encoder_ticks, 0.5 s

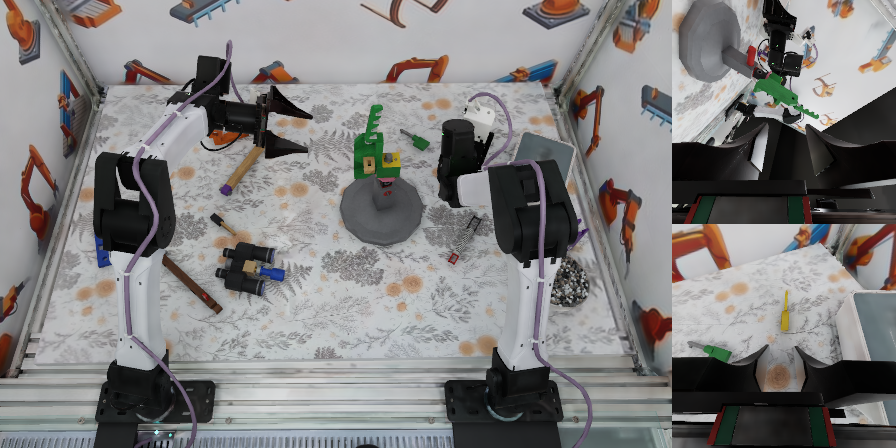R joints 9 124 67 32 32 14, 543 -307 33, 83 -41 -37, -43 -90 3, 40. L joints -10 129 106 -30 74 -68, 444 51 211, 1 -98 -20, 52 -17 84, 59. Camera -177 -3 948, 50 -1 -87, 0 -100 1
2154,3463,2806,2409,2408,2204,40,1931,3511,3254,1705,2885,1272,59

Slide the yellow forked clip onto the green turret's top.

2155,3462,2805,2437,2421,2204,39,1931,3511,3254,1705,2885,1272,60
